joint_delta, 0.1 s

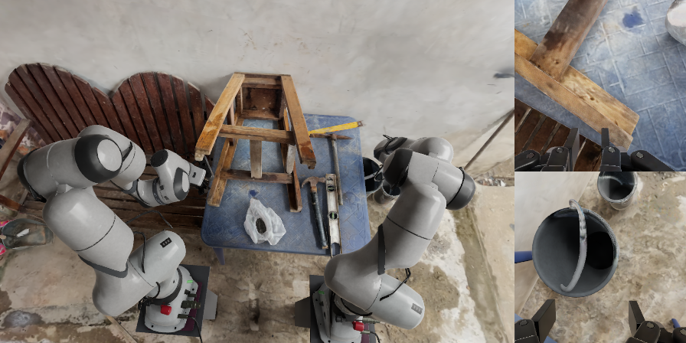R joints -24 52 -3 -102 20 163 16, 601 -616 44, 18 -3 -98, -86 -49 -15, 70. L joints 48 28 -43 -157 -1 184 72, 417 248 120, 15 -30 -94, -88 -47 1, 24. Camera -90 3 1292, 45 2 -89, 8 -100 2

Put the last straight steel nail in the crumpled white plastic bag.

R500505500503499507499501 L560601462565550476566500
